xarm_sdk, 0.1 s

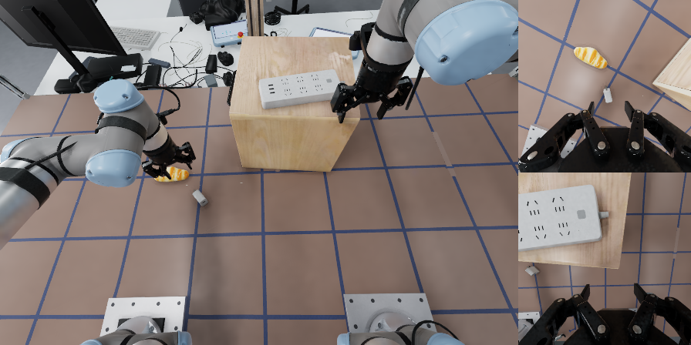R 516 -251 361, -4 -5 -100, 1 -100 5, 88. L 480 250 189, -2 0 -100, 46 -89 -1, 66. Camera 177 -21 796, 43 3 -90, -2 -100 -5
right.set_servo_cartesian([516.4, -250.6, 361.0, 176.9, 2.2, 0.7])
right.set_gripper_position(846)
left.set_servo_cartesian([480.3, 250.1, 189.1, -179.7, 1.0, 27.2])
left.set_gripper_position(633)

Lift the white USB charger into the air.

left.set_servo_cartesian([465.8, 240.3, 111.3, -179.9, 0.0, 38.0])
left.set_gripper_position(536)
